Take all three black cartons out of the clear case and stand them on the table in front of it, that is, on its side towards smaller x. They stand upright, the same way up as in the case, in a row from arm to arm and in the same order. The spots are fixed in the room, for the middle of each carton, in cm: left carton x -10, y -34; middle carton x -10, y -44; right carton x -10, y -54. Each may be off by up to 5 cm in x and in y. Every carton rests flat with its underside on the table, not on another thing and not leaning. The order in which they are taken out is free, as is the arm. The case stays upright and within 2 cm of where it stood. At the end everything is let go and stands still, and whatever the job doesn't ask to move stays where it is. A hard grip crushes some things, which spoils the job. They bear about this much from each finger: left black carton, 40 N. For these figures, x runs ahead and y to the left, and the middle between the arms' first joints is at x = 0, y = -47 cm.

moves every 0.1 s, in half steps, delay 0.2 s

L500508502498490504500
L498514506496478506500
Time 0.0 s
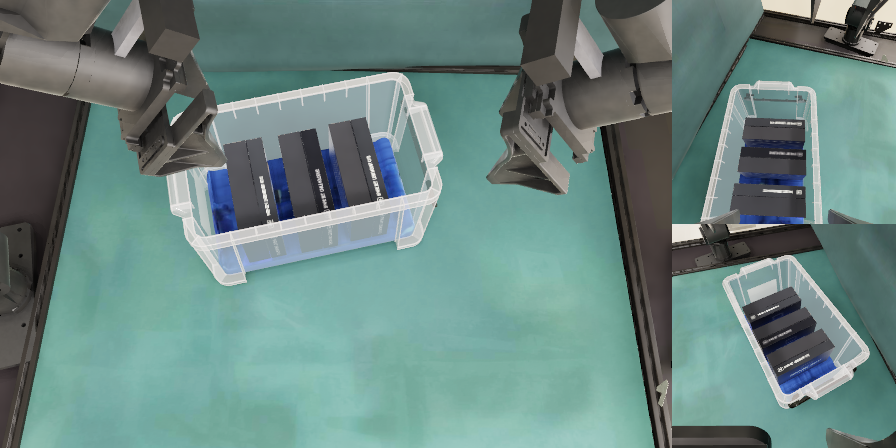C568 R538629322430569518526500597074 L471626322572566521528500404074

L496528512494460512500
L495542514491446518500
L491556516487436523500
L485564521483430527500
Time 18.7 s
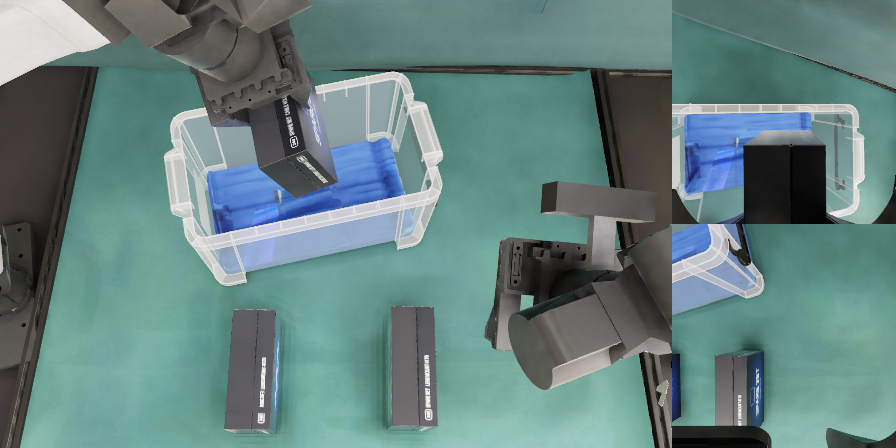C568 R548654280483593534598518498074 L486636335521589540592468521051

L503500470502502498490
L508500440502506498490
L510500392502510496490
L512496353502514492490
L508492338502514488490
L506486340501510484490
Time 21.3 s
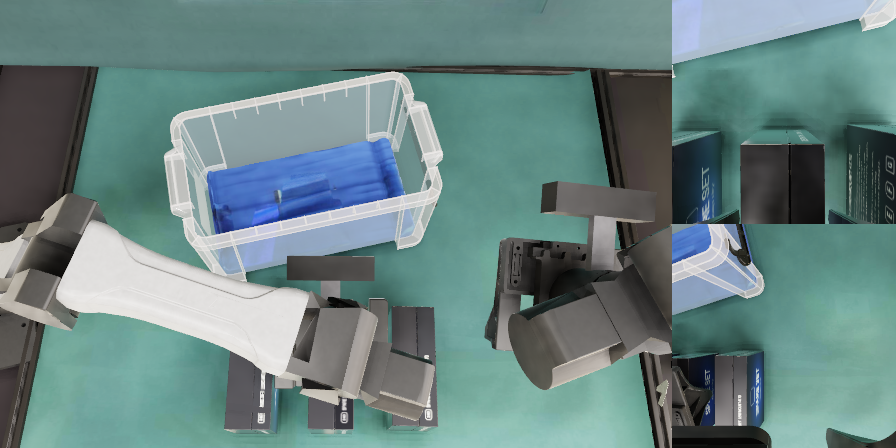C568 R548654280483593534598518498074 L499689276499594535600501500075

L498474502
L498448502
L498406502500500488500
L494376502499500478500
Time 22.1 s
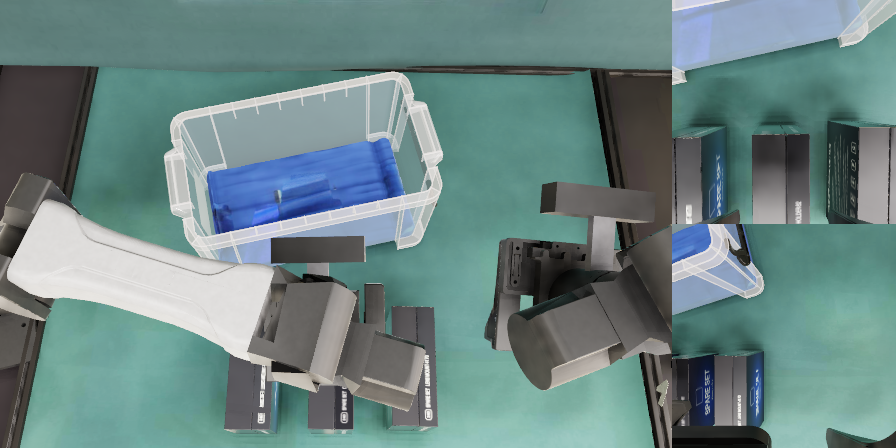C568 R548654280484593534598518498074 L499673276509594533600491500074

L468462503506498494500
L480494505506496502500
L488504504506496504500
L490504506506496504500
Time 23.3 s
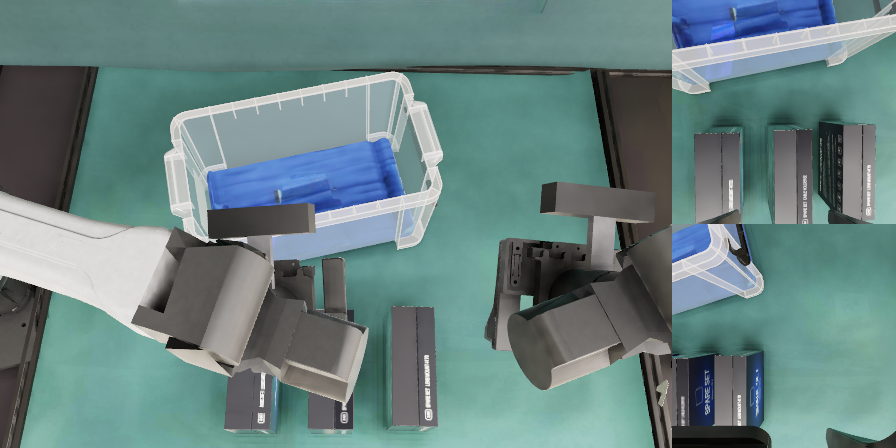C568 R548654280484593534598518498074 L492659277517592535598482500074

L500494500
L500496500
L500496500
hold
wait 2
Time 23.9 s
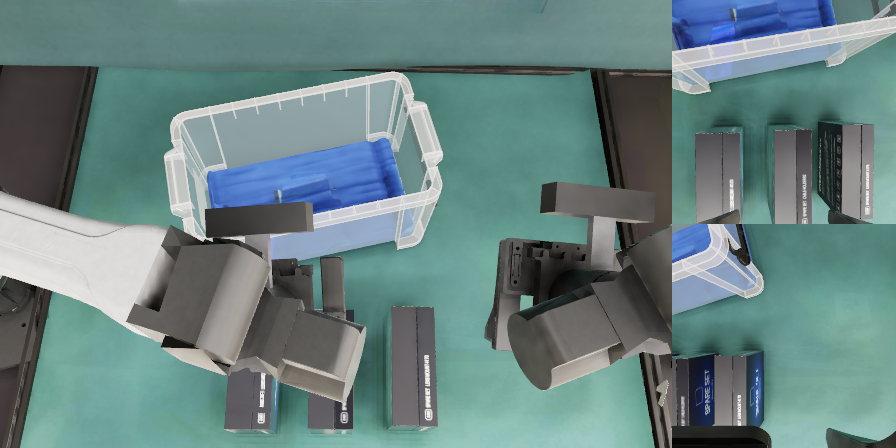C568 R548654280484593534598518498074 L492659277518592535598481500074

hold
hold
hold
hold
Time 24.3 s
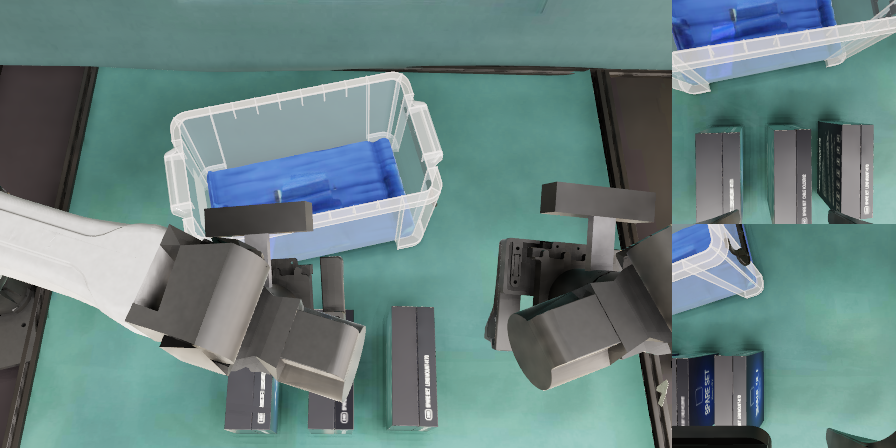C568 R548654280484593534598518498074 L492659277518592535598481500074

hold
hold
hold
hold
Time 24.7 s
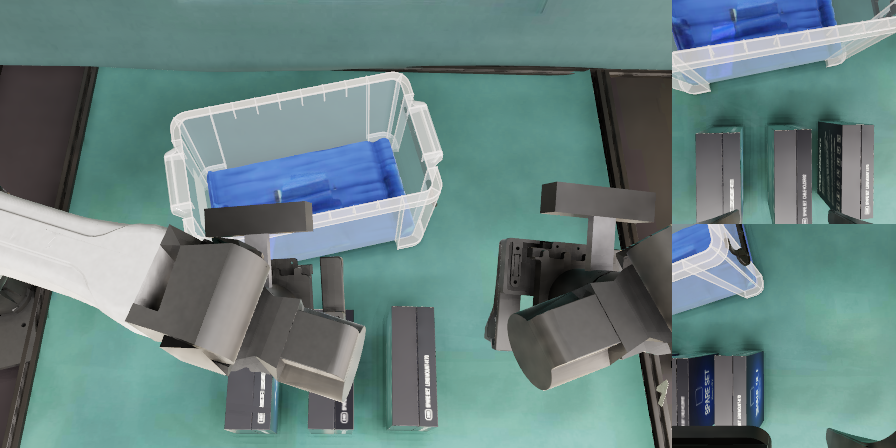C568 R548654280484593534598518498074 L492659277518592535598481500074

hold
hold
hold
hold
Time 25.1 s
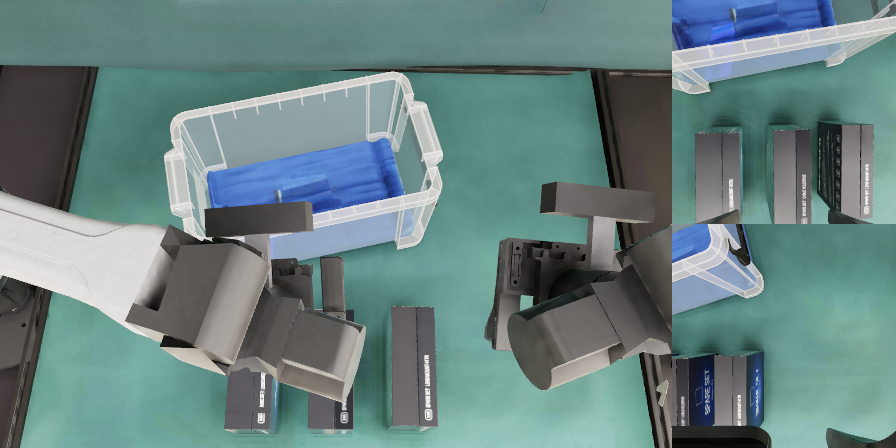C568 R548654280484593534598518498074 L492659277518592535598481500074

done
